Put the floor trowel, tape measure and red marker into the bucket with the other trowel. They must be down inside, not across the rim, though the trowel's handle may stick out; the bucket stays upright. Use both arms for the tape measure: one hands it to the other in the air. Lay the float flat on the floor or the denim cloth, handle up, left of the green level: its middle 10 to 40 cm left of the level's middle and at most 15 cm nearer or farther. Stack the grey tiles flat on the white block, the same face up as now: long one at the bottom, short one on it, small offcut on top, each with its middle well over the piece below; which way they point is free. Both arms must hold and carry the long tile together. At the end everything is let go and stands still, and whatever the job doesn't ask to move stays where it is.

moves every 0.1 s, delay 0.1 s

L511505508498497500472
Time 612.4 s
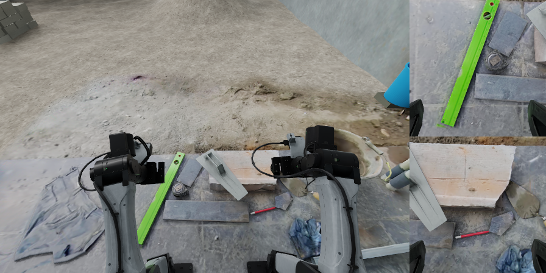C549 R570640334497588548600501504098 L447640330500589546600498503098

L523511516495495499472
L524512518495493499486
L522512521495489499500
L523510522497486500500
L528509525497486500500
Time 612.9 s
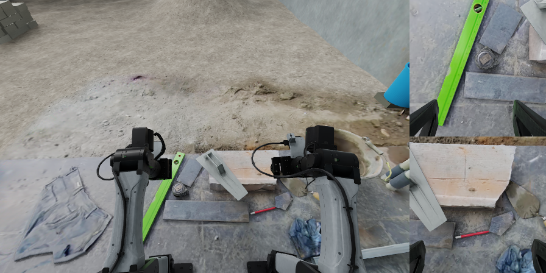C549 R570640334497588548600501504098 L458647335500593536600498505070

L519502520500487500500
L519501521501486501500
L522501523502486501500
L529505527501486501500
L520503521501488501500
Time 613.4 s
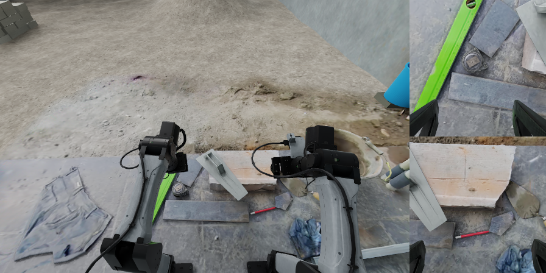C549 R570640334497588548600501504098 L468652342496595530599500515070

L521503521502487501500
L524503522503486501500
L531507525501486501500
L521506519501488501500
L521507518502488501500
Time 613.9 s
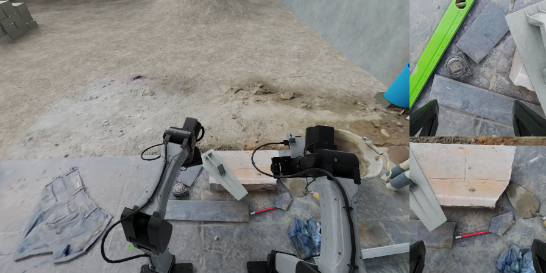C549 R570640334497588548600501504098 L479658350491596525596502526070

L524505519503487501500
L532508523502487501500
L523508518502489501500
L523509518503488501500
L525507520505488501500
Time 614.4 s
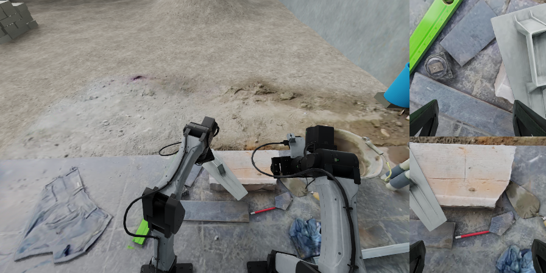C549 R570640334497588548600501504098 L490665357486597521592505538070

L532510523505487501500
L524510517503489501500
L522511516504489501500
L521507516506489501500
L523507516506490501500
